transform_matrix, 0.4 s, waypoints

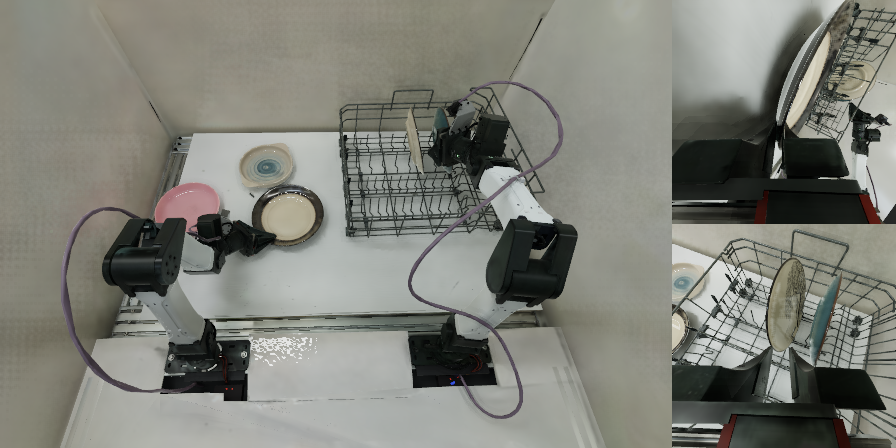R 498 -308 217, 85 32 -42, 37 -93 2, 26. L 335 177 18, 62 -60 -51, 41 -30 86, 9. Camera -116 0 857, 51 -3 -86, -3 -100 1
right matrix: 0.383 0.368 0.847 0.498 0.176 -0.929 0.324 -0.308 0.907 0.025 -0.421 0.217; gripper: 0.026
left matrix: 0.667 0.410 0.623 0.335 0.743 -0.302 -0.597 0.177 -0.056 0.861 -0.506 0.018; gripper: 0.009

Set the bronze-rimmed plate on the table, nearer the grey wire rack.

right matrix: 0.461 0.388 0.798 0.443 0.152 -0.921 0.359 -0.315 0.874 -0.044 -0.483 0.232; gripper: 0.037
left matrix: 0.658 0.349 0.668 0.348 0.753 -0.315 -0.577 0.179 0.009 0.882 -0.470 0.017; gripper: 0.000
